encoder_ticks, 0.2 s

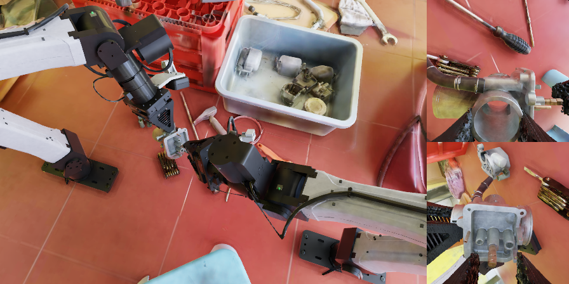R joints 82 80 46 2 11 113, 91 55 174, 31 79 -53, -44 -37 -82, 30. L joints -41 75 63 -68 28 -23, 130 132 175, -20 -46 -87, -32 -81 50, 33. Camera -113 -59 728, 39 12 -91, 31 -95 1
2982,2958,2571,2069,2174,3333,30,1578,2896,2765,1275,2367,1792,33

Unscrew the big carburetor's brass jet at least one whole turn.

2979,2958,2578,2069,2167,3333,30,1578,2896,2765,1275,2367,1792,0
